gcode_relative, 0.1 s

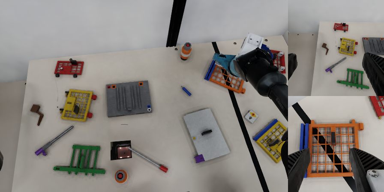R 465 -391 79, 46 -32 -83, -58 -82 -1, 61. L 207 281 340, 79 -4 -61, -2 -100 4, 97. Camera 119 -21 686, 41 -5 -91, -13 -99 0

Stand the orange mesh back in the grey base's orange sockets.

T1 G91 G1 X0.6 Y0.1 Z0.5 A0.0 B0.0 C0.0 S59.2
